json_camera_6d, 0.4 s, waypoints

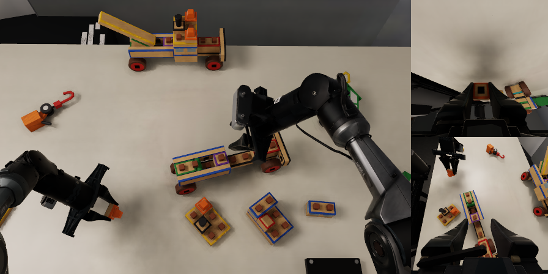R 65 -5 749, -58 30 75, 9 -90 43, 47. L -225 169 816, 50 49 71, 38 -86 33, 30. Camera 865, 1 -43 -90
{"right": {"position": [0.065, -0.005, 0.749], "rotation": [-0.806, -0.325, -0.495, 0.094, -0.896, 0.434], "gripper": 0.047}, "left": {"position": [-0.225, 0.169, 0.816], "rotation": [-0.782, -0.102, 0.615, 0.375, -0.865, 0.334], "gripper": 0.030}}

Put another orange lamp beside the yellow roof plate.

{"right": {"position": [0.024, -0.009, 0.706], "rotation": [-0.448, -0.850, -0.278, 0.423, -0.476, 0.771], "gripper": 0.047}, "left": {"position": [-0.136, 0.066, 0.761], "rotation": [-0.684, -0.021, 0.729, 0.135, -0.986, 0.098], "gripper": 0.018}}
